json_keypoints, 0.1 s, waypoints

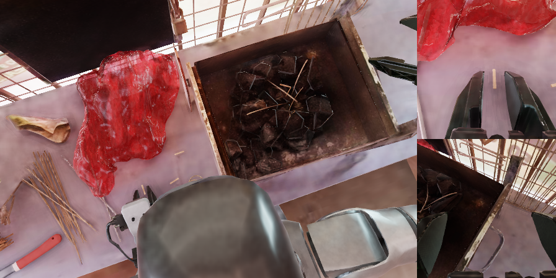R 244 -338 240, 67 43 -60, 52 -86 -4, 82. L 153 131 15, 85 2 -52, 2 -100 -1, 19. Camera 103 3 691, 17 -5 -98, -30 -96 0
{"right": {"points": [163.0, -389.6, 311.5, 217.5, -294.0, 241.8, 270.0, -381.1, 237.7]}, "left": {"points": [51.0, 127.9, 77.4, 153.7, 111.1, 14.5, 152.8, 150.4, 14.7]}}

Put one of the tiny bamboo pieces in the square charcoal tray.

{"right": {"points": [163.0, -389.6, 311.6, 217.5, -294.0, 241.8, 270.1, -381.1, 237.7]}, "left": {"points": [49.8, 128.1, 67.4, 152.2, 111.4, 4.2, 151.3, 149.9, 4.3]}}
